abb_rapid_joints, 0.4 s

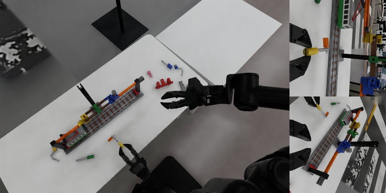R joints 96 -72 -77 -138 -73 21 8, 403 -271 272, 65 50 -57, 60 -80 -1, 16. L joints -16 24 -85 -89 38 -19 70, 409 7 53, 96 -3 -29, -4 -100 0, 16. Camera 242 6 1053, 28 -27 -92, -69 -72 0
T_ROB_R: MoveAbsJ [96.4,-71.9,-77.1,-137.8,-73.4,21.0,7.6], vmax, fine, tool0;
T_ROB_R: g_MoveTo 16.0;
T_ROB_L: MoveAbsJ [-15.6,23.6,-85.3,-89.5,38.0,-18.6,70.0], vmax, fine, tool0;
T_ROB_L: g_MoveTo 15.5;

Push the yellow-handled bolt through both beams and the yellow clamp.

T_ROB_R: g_MoveTo 16.7;
T_ROB_L: MoveAbsJ [-15.3,23.8,-85.0,-90.3,37.8,-18.2,70.3], vmax, fine, tool0;
T_ROB_L: g_MoveTo 0.0;
